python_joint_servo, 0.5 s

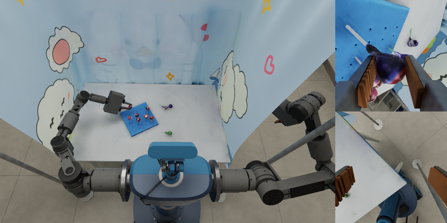R joints 54 19 -100 -70 -121 -100, 300 -494 382, 30 1 -95, -67 -71 -22, 68. L joints 12 53 -43 38 -70 149, 523 259 97, 13 -77 -62, 60 -43 67, 25. Camera -174 26 1229, 50 -2 -86, 0 -100 2
right.servo_j([0.944, 0.336, -1.747, -1.214, -2.110, -1.743])
right.gripper.move(0.068)
left.servo_j([0.215, 0.918, -0.744, 0.655, -1.229, 2.605])
left.gripper.move(0.025)

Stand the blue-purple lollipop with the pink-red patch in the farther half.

left.servo_j([0.242, 0.916, -0.723, 0.599, -1.235, 2.621])
left.gripper.move(0.011)
